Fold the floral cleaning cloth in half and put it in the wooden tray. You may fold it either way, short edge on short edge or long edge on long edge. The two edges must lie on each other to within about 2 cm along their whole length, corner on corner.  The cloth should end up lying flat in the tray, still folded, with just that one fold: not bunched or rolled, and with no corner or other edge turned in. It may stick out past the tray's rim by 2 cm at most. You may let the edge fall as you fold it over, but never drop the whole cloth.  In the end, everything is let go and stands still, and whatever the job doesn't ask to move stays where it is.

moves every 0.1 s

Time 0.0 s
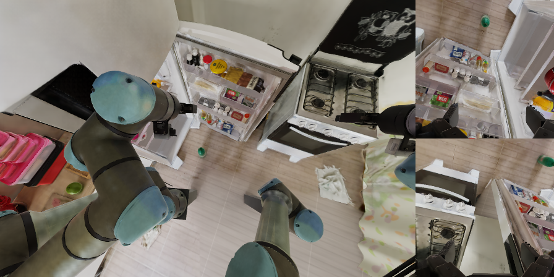C571 R619612303504589546401498513087 L468610318503588547400498510088

L498500496499499500500
L496499491498499500500
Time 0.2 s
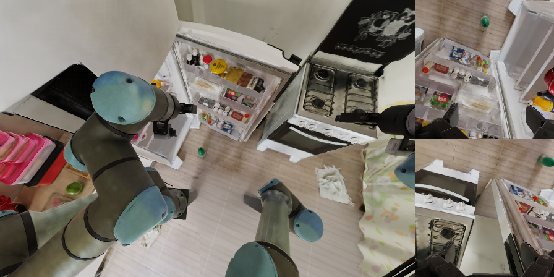C571 R619612303504589546401498513087 L468611317503588547400498509088

L490497480494497499500
L486496471492496499500
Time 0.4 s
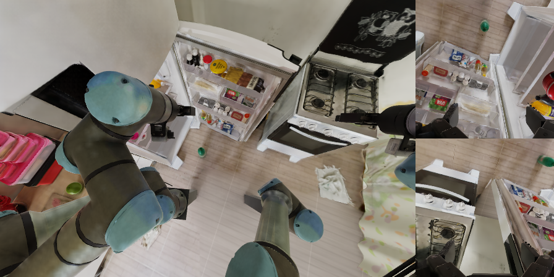C571 R619612303504589546401498513087 L466610313502590544400499508088

L478495457488493499500
L474494448486492499500
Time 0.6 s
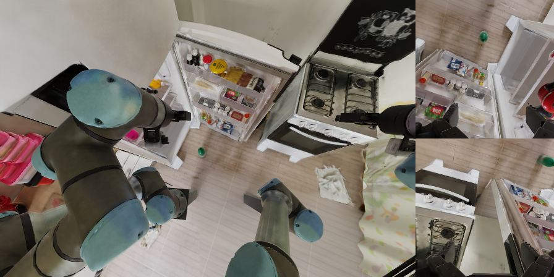C571 R619612303504589546401498513087 L462609306501593537400499503088

L469492438482491498500
L468492435481491498500
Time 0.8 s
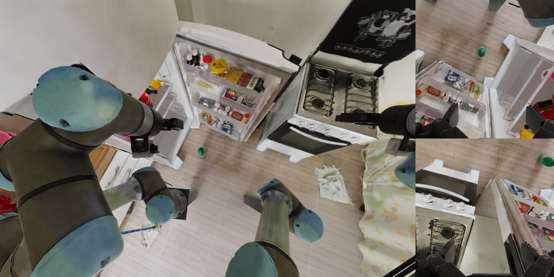C571 R619612303504589546401498513087 L456608294500597526400500498088

L464493433481490498500
L462493435481489498500
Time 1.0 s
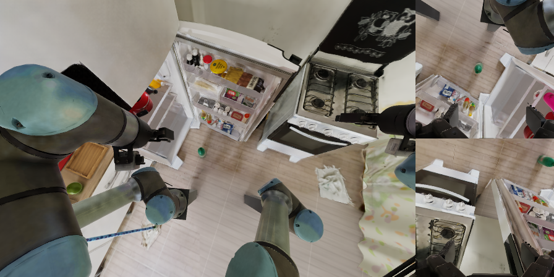C571 R619612303504589546401498513087 L451607286499599517400501493088

L458495441484483498500
L457496448488478498500
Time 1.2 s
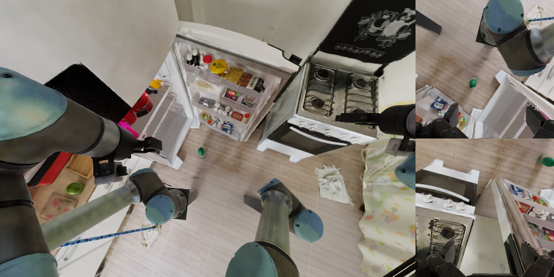C571 R619612303504589546401498513087 L444606274500600505401500485088

L454499456494467499500
L452500460498460499500
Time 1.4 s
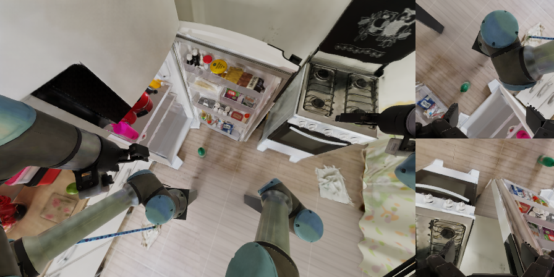C571 R619612303504589546401498513087 L433606264500600500408500461088

L451502466500457499500
L452503469501459499500
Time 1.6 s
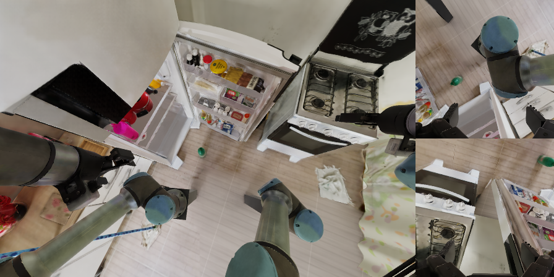C571 R619612303504589546401498513087 L424606258500600500422500438088

L456504475500464500500
L461504478500467500500
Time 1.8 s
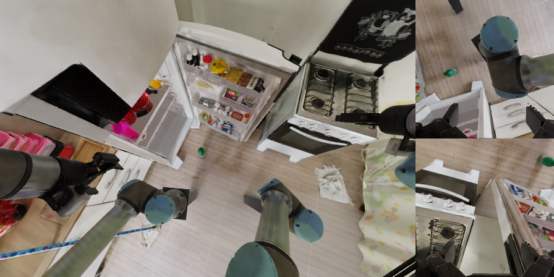C571 R619612303504589546401498513087 L418607255500600501434501425088

L463506482500470500500
L463507482500470500500
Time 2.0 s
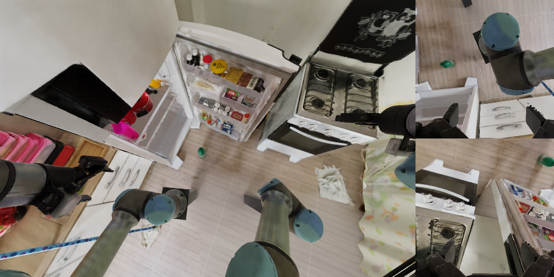C571 R619612303504589546401498513087 L410608251500600501454501411088

L461509482500471500500
L459510481499472500500
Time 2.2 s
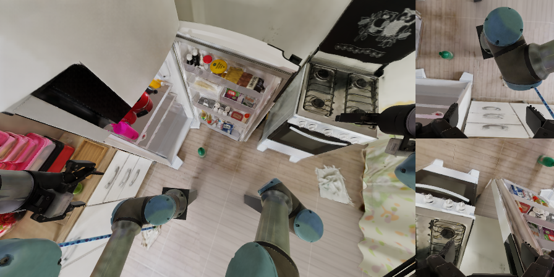C571 R619612303504589546401498513087 L405609248500600501466501406088

L453514480500471500500
L449516479500468500500
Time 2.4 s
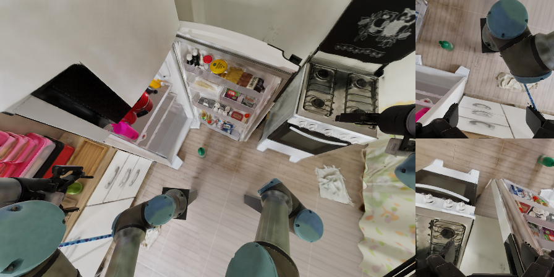C571 R619612303504589546401498513087 L394612244500600500489500401088

L441521477500464500500
L437523476500461499500
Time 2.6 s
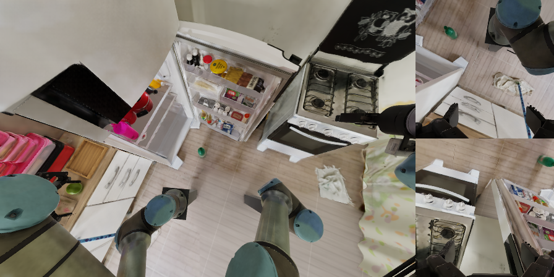C571 R619612303504589546401498513087 L383616240500600500512500401088

L434526475500459499500
L435527475500458500500
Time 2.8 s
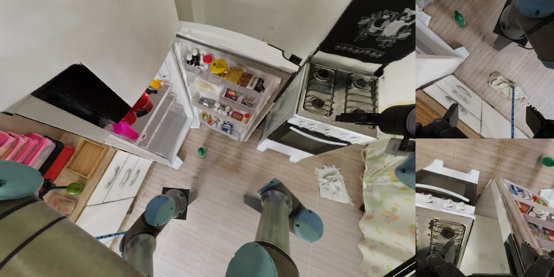C571 R619612303504589546401498513087 L372620236500600501537501407088

L436530476499458500500
L436532477499458500500
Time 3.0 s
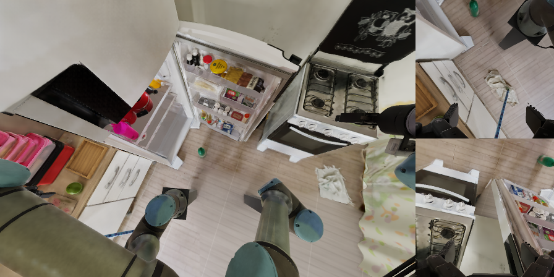C571 R619612303504589546401498513087 L360626231500600500560500420088

L438537479500464500500
L439540480500470500500
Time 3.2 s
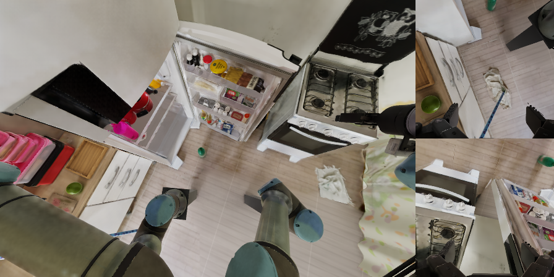C571 R619612303504589546401498513087 L349632228500600500576500435088

L442544482500480500500
L443546484500485499500
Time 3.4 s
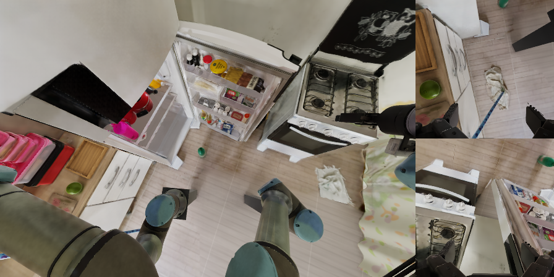C571 R619612303504589546401498513087 L338640225500600500584500445088

L446550486500490500500
L448553487500490500500
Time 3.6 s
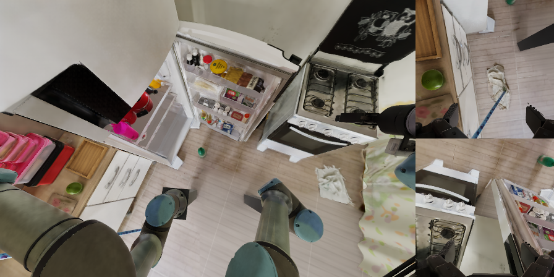C571 R619612303504589546401498513087 L328649223500600500587500451088

L449554489500490500500
L450555489500489500500
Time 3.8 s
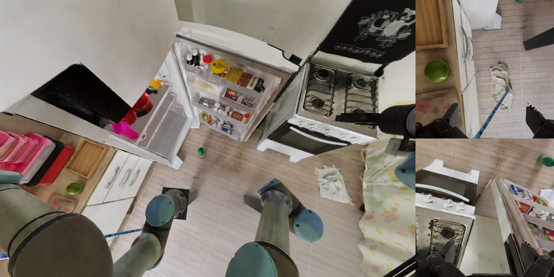C571 R619612303504589546401498513087 L319659221500600500590500456088

L450555489500490500500
L450554489500490500500
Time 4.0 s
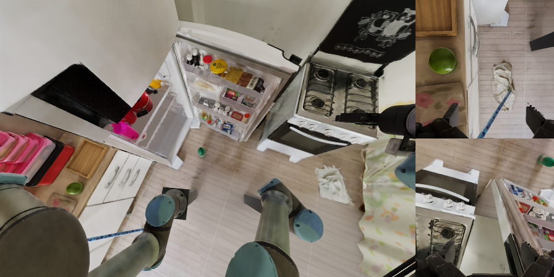C571 R619612303504589546401498513087 L310669219500600500592500462088

L451551489500491500500
L454549490500490500500
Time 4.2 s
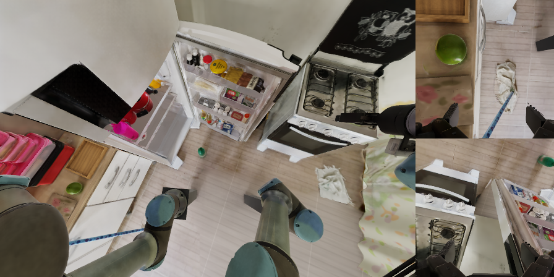C571 R619612303504589546401498513087 L302678217500600500595500467088

L462540492500492500500
L469534493500493500500
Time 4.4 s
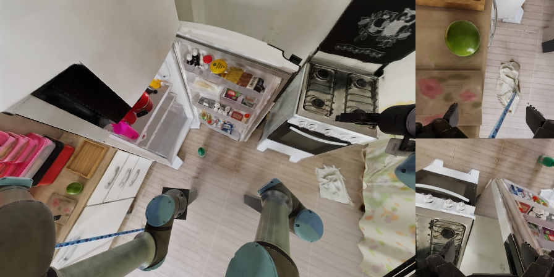C571 R619612303504589546401498513087 L295685216500600500596500472088

L480521495500496500500
L486515496
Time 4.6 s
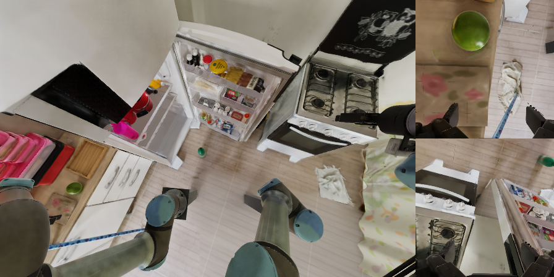C571 R619612303504589546401498513087 L291689215500600500597500475088

L494506499
L497503499
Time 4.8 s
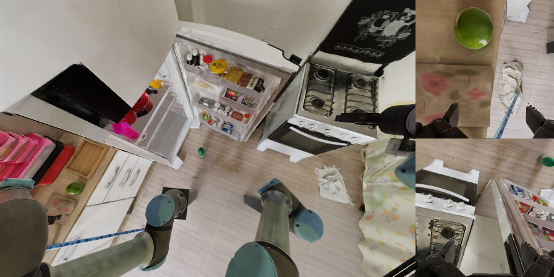C571 R619612303504589546401498513087 L290690215500600500597500475088

hold
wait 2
L499504499500500500491
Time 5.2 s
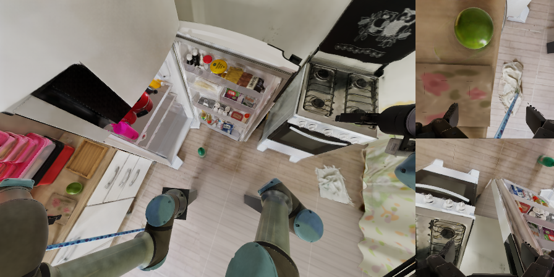C571 R619612303504589546401498513087 L290690215500600500597500475088

L500508498500501500491
L500520496500502500465
